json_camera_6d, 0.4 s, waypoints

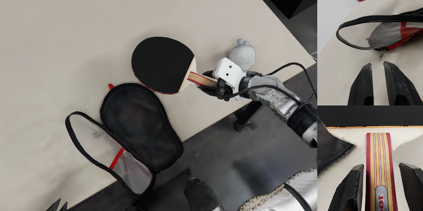R 117 -60 781, -75 -18 63, 41 -88 24, 33. L -208 216 655, 37 -77 53, 69 61 40, 11. Camera 844, 0 -34 -94
{"right": {"position": [0.117, -0.060, 0.781], "rotation": [-0.513, -0.442, -0.736, 0.410, -0.879, 0.242], "gripper": 0.033}, "left": {"position": [-0.208, 0.216, 0.655], "rotation": [0.626, -0.217, -0.749, 0.688, 0.605, 0.400], "gripper": 0.011}}

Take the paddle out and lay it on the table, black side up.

{"right": {"position": [0.166, -0.082, 0.862], "rotation": [-0.476, -0.675, -0.563, 0.664, -0.696, 0.272], "gripper": 0.000}, "left": {"position": [-0.207, 0.232, 0.695], "rotation": [0.240, -0.556, -0.795, 0.907, 0.422, -0.021], "gripper": 0.000}}
